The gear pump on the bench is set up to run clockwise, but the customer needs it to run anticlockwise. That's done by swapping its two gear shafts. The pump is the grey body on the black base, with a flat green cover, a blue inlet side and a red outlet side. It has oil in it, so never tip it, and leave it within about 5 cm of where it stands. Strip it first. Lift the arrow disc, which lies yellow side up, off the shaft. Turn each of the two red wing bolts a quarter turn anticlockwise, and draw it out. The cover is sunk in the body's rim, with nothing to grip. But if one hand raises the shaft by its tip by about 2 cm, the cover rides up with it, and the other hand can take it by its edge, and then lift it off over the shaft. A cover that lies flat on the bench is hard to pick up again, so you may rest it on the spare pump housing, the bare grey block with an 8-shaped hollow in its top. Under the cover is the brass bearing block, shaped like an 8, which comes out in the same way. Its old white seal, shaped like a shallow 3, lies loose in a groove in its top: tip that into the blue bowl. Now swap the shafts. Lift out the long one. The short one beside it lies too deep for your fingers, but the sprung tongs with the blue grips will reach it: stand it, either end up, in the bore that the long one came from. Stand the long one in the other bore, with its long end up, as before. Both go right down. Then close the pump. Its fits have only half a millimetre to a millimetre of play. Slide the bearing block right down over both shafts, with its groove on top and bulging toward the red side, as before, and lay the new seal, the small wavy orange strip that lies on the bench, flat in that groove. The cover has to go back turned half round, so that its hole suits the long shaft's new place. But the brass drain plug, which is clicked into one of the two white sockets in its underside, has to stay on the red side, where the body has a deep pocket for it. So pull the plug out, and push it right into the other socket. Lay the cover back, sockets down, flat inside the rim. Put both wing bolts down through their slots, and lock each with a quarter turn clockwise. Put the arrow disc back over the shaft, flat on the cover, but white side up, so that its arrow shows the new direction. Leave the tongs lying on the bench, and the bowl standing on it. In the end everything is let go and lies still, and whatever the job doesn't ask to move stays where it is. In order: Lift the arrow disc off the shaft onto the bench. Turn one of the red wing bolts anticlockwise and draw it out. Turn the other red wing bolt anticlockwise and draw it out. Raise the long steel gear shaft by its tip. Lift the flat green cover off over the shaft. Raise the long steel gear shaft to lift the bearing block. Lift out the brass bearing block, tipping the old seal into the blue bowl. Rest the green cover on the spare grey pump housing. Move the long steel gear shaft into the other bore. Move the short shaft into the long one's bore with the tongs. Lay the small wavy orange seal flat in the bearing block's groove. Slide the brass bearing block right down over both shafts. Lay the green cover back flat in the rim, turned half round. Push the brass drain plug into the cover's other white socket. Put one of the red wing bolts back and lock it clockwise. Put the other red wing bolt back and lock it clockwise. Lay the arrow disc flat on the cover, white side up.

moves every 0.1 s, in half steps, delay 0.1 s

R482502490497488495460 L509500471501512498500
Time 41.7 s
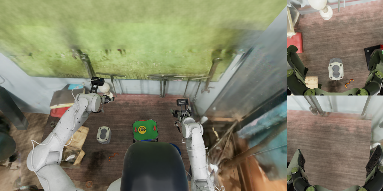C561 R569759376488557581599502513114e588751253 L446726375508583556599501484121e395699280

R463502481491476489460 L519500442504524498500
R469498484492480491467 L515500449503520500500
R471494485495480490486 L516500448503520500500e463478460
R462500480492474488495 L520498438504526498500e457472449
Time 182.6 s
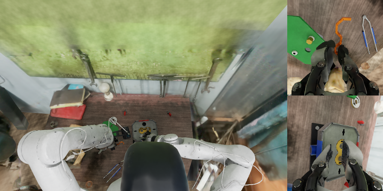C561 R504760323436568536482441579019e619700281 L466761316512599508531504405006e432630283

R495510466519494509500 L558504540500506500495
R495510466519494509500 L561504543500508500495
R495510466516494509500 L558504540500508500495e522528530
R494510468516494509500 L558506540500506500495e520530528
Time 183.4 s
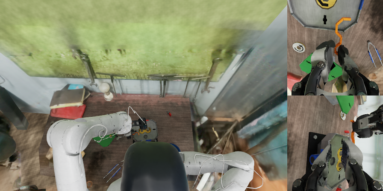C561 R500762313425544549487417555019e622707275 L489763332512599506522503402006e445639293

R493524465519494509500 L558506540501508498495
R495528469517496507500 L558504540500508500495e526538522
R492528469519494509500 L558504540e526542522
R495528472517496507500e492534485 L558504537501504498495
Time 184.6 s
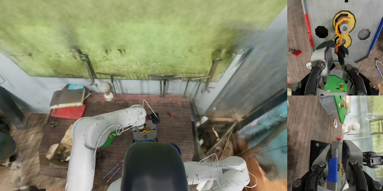C561 R498768305419526552493407536019e620716272 L505770343513599506515504401006e456653300

L500514503
L499516502
L499514502
L499514502
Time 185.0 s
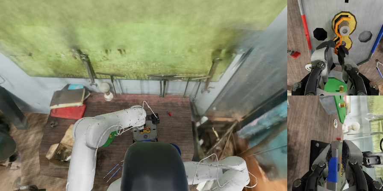C561 R498768305419526552493407536019e620716272 L505772343513599506516504401006e456655300

L499514502
L499512502e492514506
L499508502e492510506
hold
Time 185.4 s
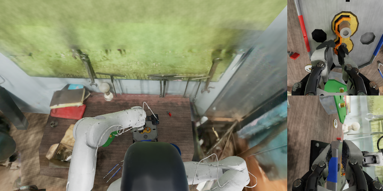C561 R498768305419526552493407536019e620716272 L505775343512599506515504401006e456656301

hold
L502500504
hold
hold
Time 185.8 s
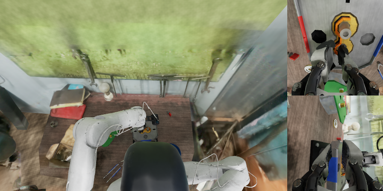C561 R498768305419526552493407536019e620716272 L505775343513599506516504401006e456657301

hold
hold
L499500502
L499502502500502500495
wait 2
L498504499
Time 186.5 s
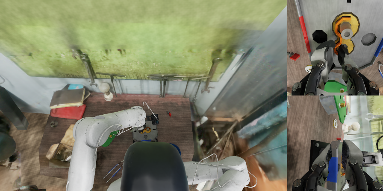C561 R498768305419526552493407536019e620716272 L505775343513599506515504401006e456657301

L498506499
L497508500
L499508502
L499504502
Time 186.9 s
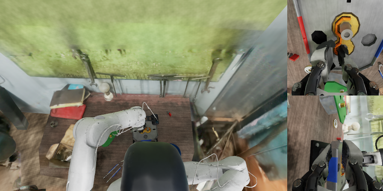C561 R498768305419526552493407536019e620716272 L505776343513599506515504401006e456658302

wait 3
L500502500
hold
L501502498500500500514
L501502498500500500506
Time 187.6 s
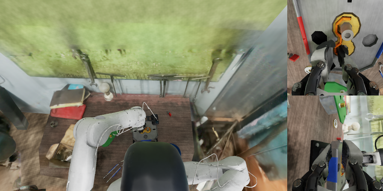C561 R498768305419526552493407536019e620716272 L505776343513599506515504401010e456658302

hold
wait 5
L500490500
L500478500
L500468500
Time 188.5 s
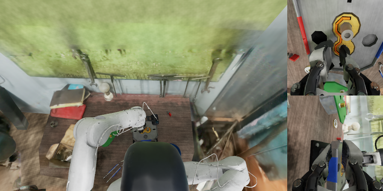C561 R498768305419526552493407536019e620716272 L505775343512599506515504401011e456657301

L500464500
L500476500
L502490501
hold
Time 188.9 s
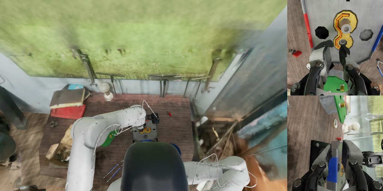C561 R498768305419526552493407536019e619717273 L505771343513599506515504401011e454653300

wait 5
R470504503507500501500 L478486494500490497500
R442510508516500500500 L457472489501480496500
R454506504511500502500 L466480494501486498500
R455506503510500504500 L458492490501484498515
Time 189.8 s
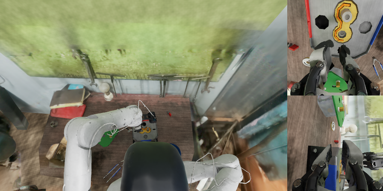C561 R490769306419521554493404528019e611722276 L499767341514599508525504403014e448649299

R442510508514502502500 L439498484501474496515
R454506504510500501500 L450500488500480497509
R454506504511500502500 L451500486500480497500e448492492
R443510511517502502500 L439498484502472494500e432492486
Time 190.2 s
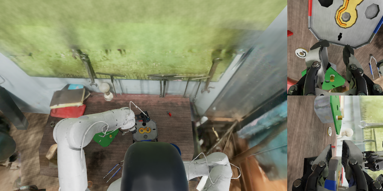C561 R480771307419515557494402518019e602728279 L488767339516598511542504409025e439646297

R454508504511502502500 L454498486501480496500
R455508506511502502500 L454498483500480497500
R441510509514502502500 L439498484503472497500
R452506506509500502500 L451500489501480498500
